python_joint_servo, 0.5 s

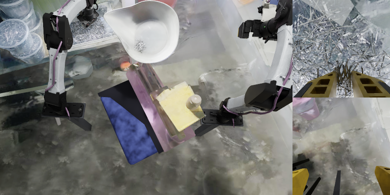R joints -13 78 97 -83 -6 -11, 279 -449 304, 45 -1 -89, -2 -100 0, 94. L joints -12 141 124 -66 -17 -63, 505 338 49, 19 26 -95, 79 -61 -1, 20. Camera -262 -20 969, 34 1 -94, 5 -100 1
right.servo_j([-0.232, 1.365, 1.700, -1.446, -0.101, -0.193])
right.gripper.move(0.094)
left.servo_j([-0.215, 2.453, 2.163, -1.146, -0.298, -1.108])
left.gripper.move(0.020)

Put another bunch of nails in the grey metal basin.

left.servo_j([-0.300, 1.981, 1.734, -1.100, -0.310, -0.940])
left.gripper.move(0.000)
